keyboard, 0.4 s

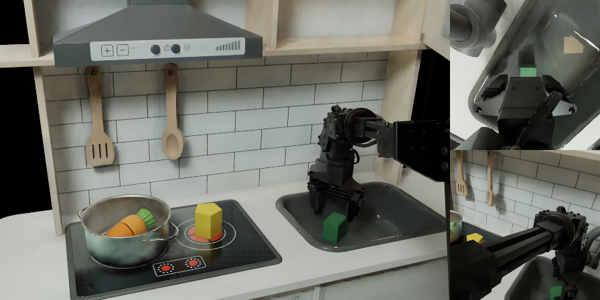R 189 380 712, 7 99 13, 81 2 -59, 51. Camera 381, 1 37 93, 100 -2 0

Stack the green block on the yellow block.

> f26 w1 e1
